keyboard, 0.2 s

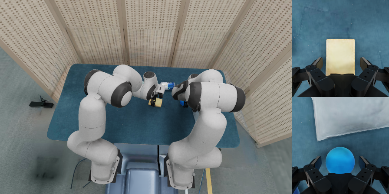R 332 1126 601, 0 100 0, -6 0 -100, 85. L 103 1130 606, 19 98 -5, -24 0 -97, 85. Camera 1159, 2 87 49, 100 -2 0

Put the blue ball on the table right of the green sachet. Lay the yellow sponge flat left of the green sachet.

R> f1 L> f1
